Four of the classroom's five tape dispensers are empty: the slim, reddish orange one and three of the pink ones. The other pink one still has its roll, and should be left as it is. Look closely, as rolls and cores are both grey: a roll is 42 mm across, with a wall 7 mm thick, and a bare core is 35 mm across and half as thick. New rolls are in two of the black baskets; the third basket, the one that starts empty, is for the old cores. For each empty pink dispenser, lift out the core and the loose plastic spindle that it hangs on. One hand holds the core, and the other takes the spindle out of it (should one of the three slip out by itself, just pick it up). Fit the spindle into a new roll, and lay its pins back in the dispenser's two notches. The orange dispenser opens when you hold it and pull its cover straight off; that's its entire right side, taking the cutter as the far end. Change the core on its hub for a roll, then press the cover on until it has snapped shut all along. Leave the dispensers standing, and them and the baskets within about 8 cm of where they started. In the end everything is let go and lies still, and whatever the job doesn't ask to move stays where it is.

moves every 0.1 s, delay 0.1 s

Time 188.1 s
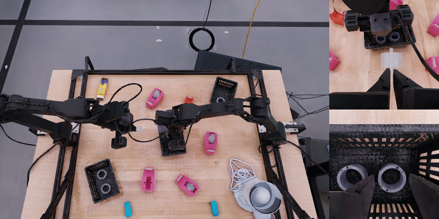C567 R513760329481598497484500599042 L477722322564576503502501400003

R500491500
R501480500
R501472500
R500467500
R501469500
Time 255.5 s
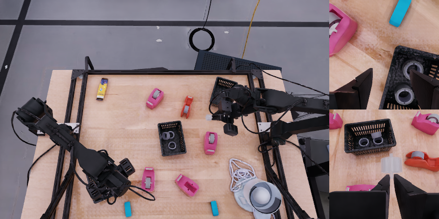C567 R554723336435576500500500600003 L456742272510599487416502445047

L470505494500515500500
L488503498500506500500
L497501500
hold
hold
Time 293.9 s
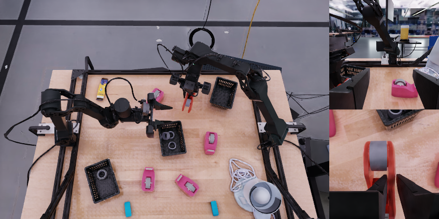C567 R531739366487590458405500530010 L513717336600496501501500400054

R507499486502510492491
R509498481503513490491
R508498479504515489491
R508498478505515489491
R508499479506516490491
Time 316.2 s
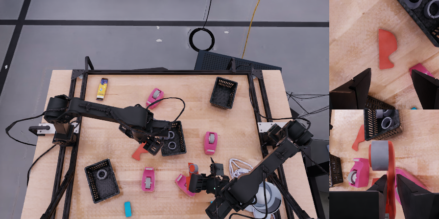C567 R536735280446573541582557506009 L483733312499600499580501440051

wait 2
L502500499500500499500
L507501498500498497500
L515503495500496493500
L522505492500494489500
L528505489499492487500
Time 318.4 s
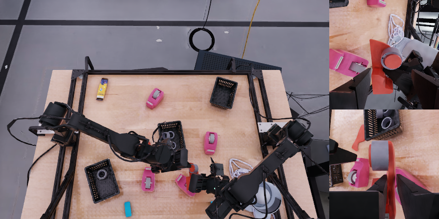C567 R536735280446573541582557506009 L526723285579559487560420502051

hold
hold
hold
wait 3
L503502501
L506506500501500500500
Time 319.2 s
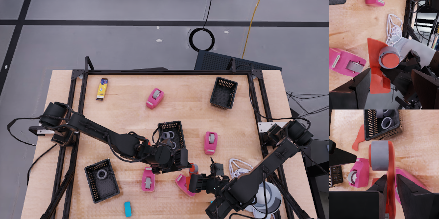C567 R536735280446573541582557506009 L527723284580559487559420504051

L510505500
L512507501
L510507500
L509505500
L509505500
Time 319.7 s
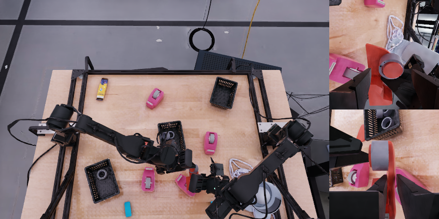C567 R536735280446573541582557506009 L531727285580559488559420503051

L508504500
L506504500
L504502499
L502501500
hold
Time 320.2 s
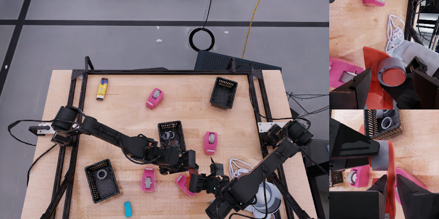C567 R536735280446573541582557506009 L534729285580559488559420503051

hold
L500500499500501499460
L500501500500501499460
L500500500500500500461
L500500500500500500466
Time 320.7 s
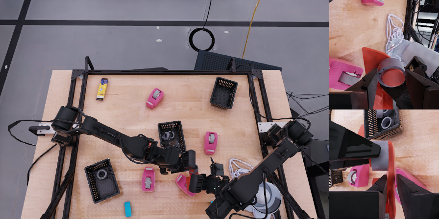C567 R536735279446573541582557506009 L534729285580558487559419503034

L500500500500500500466
L500500500500500500466
L498499500
L497498500
L492495499
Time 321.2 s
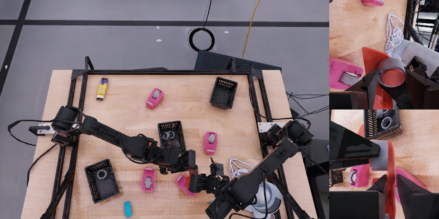C567 R536735280446573541582557506009 L534729285580558487559419503034

L489492499
L488491500
L488492500
L491493500
L492492500
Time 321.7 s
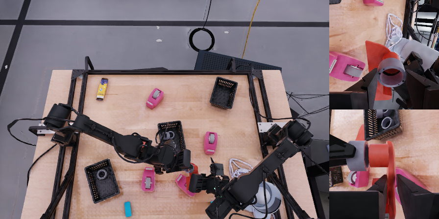C567 R536735280446573541582557506009 L529725284580558487559419503034

L492490500
L495493499
L497492499
L498488500
L499483500
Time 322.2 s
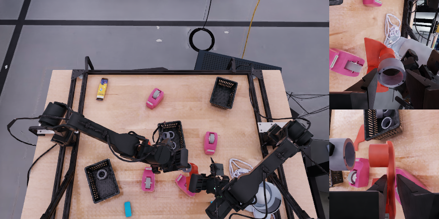C567 R536735280446573541582557506009 L527721284580558487559419502034

L499486500
L499486500
L500485500
L500483500
L499484500
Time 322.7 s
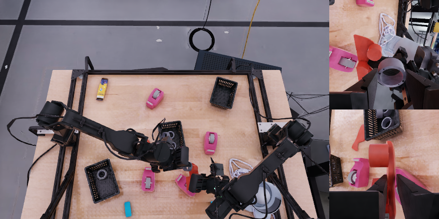C567 R536735280446573541582557506009 L526713284580558487559419502034

L499489500
L500491500
L500491500
L500493500
L500497500
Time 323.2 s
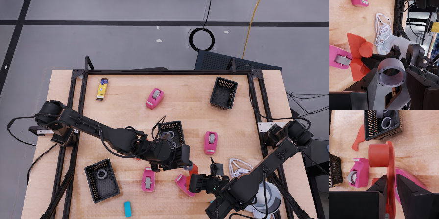C567 R536735280446573541582557506009 L526708284580558487559419502034

hold
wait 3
L501501502499499501490
L502506505498497505490
L503511510495495509490
L504515516493492513490
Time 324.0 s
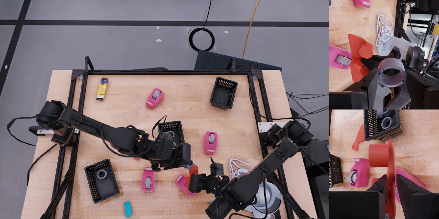C567 R536735280446573541582557506009 L527709286578561488562422506034

L503520520491489517490
L501522524490486520490
L498524527488484522490
L495524529488481524490
L491523530488479524490
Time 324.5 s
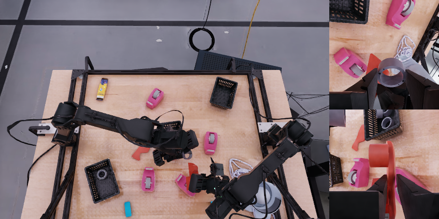C567 R536735280446573541582557506009 L527719297558581492578448535034

L487519529488479523490
L485517529489478522490
L484514525490479521490
L484511521492481519490
L486507517493484515490
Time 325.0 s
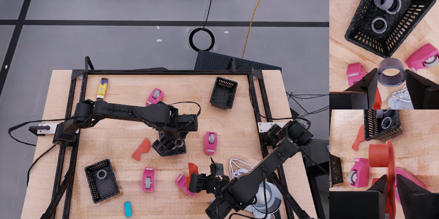C567 R536735280446573541582557506009 L521728312526596491570487570034

L488505512495488511490
L493503507497492507490
L497501503499497503490
hold
hold
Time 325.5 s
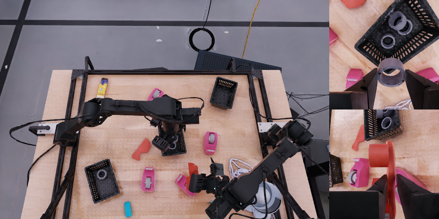C567 R536735280446573541582557506009 L517729316514598489559501581034

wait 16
L500505500
L501510500
L501514499
L501515500
L501515500
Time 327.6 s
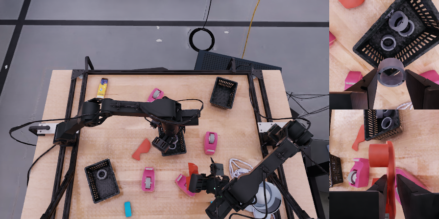C567 R536735280446573541582557506009 L517733316514598489559501580034

L501515500
L501513500
L501513500
L501514499
L500515500
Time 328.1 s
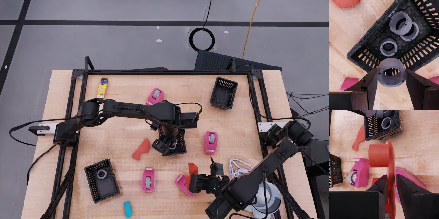C567 R536735280446573541582557506009 L517740316514598489559501580034

L501515500
L501512500
L501513500
L500514500
L500516500
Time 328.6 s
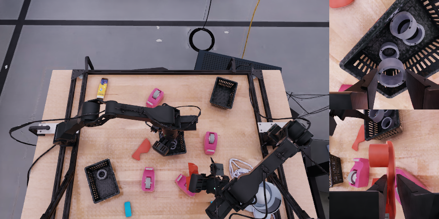C567 R536735280446573541582557506009 L517747316514598489559501580034

L500512500
L501511500
L501513500
L501511500
L500507500
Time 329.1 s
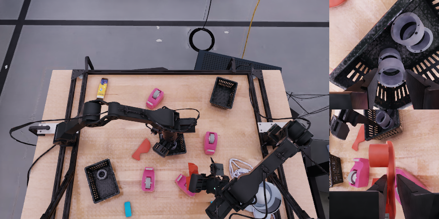C567 R536735280446573541582557506009 L517753316514598489559501580034

L500503500499500500514
L500501500499500500508
L500501500500500500506
hold
hold
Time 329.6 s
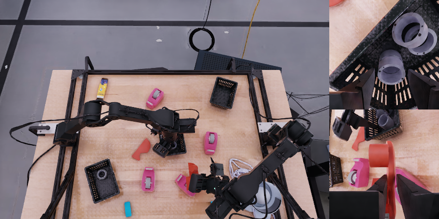C567 R536735280446573541582557506009 L517754316514598488559501580042

hold
L500494500
L500489500
L501485500
L500485500
L500484500
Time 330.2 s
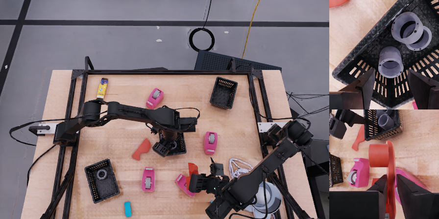C567 R536735280446573541582557506009 L517750316514598488559501580042

L499484499
L500487500
L500488500500500499506
L500488500500500499506
L500492499
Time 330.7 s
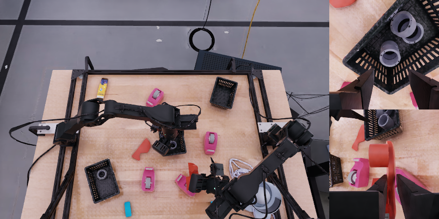C567 R536735280446573541582557506009 L517743316515598488559501580045

L500497500
hold
hold
hold
hold
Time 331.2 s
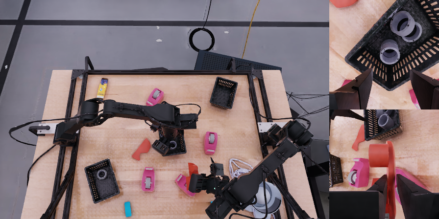C567 R536735280446573541582557506009 L517742316515598488559501580047

L498499496
L490497487500503501500
L478493473500506502500
L467491463501508502500
L455491456501510502500
L444491455501512502500
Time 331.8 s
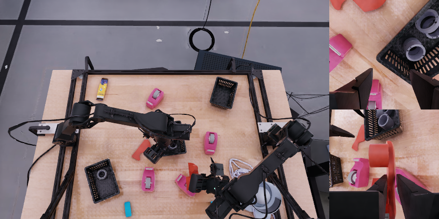C567 R536735280446573541582557506009 L507739304512599488567501574047

L434494457501513502500
L427498462502513502500
L424502469502514502500
L424505478502514502500
L427509487503513502500
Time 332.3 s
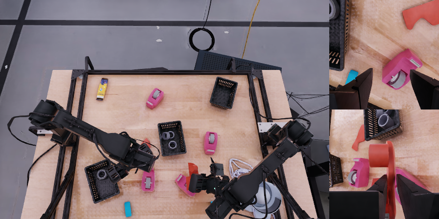C567 R536735280446573541582557506009 L473737284506599488582502557047

L433512495503512501500
L442513501502511501500
L453513504501509501500
L466511504501507500500
L480507504501504500500
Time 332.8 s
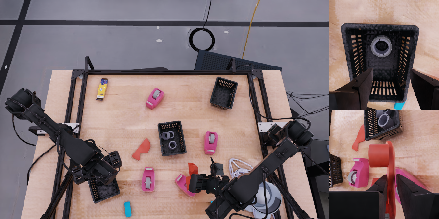C567 R536735280446573541582557506009 L444742282502600491592502540047

L492502502
hold
hold
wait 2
L500506500
L501512500
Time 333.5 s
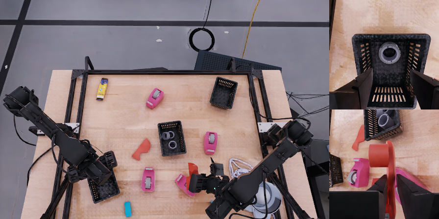C567 R536735280446573541582557506009 L440743283502600491593501538047

L501510500
L500510500
L500512500
L500515500
L500515500
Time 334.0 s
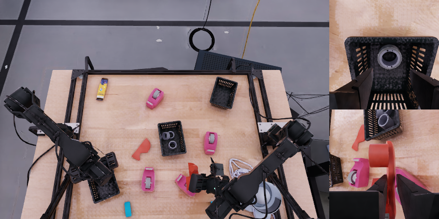C567 R536735280446573541582557506009 L440749283502600491593501538047

L500515500
L500515500
L500515499
L500515500
L500514500
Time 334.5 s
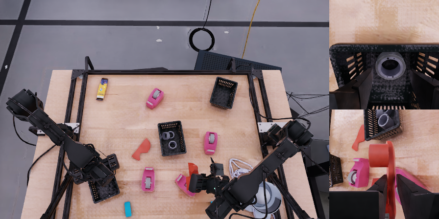C567 R536735280446573541582557506009 L440756283502600491593501538047

L500510500
L500506500
L500503500
hold
L500500500499499500460
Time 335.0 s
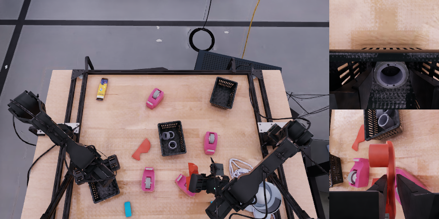C567 R536735280446573541582557506009 L440760283502600491593501538047

L499500500499500500460
L500500500500500500460
L500500500500500500460
L500500500500500500460
L500495500
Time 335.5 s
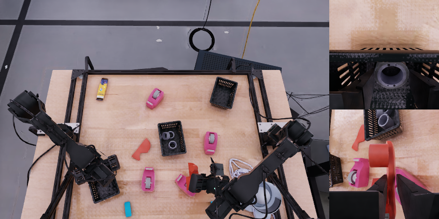C567 R536735280446573541582557506009 L440760283502600491592501538041

L500490500
L501486499
L500485500
L501484500
L500485500
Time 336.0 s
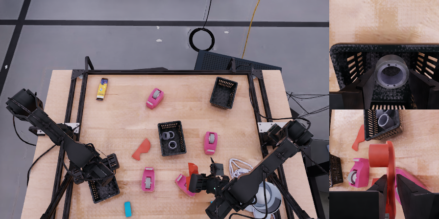C567 R536735280446573541582557506009 L440754283502600491592501538041

L499486500
L500486500
L500486500
L500485500
L500485500
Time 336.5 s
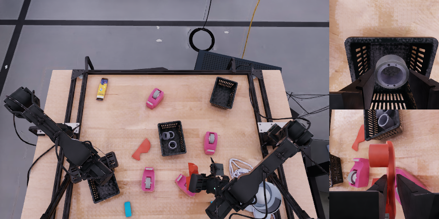C567 R536735280446573541582557506009 L440747283502600491592501538041

L500487500
L500488500
L500489500
L500493499
L500497500
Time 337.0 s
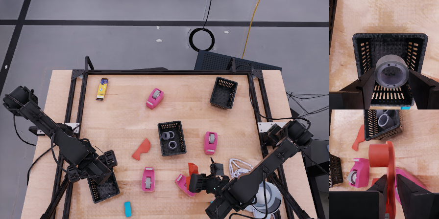C567 R536735280446573541582557506009 L440741283502600491592501538041

hold
hold
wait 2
L505500498500501498490
L517498494499502495490
L534496488497505489490
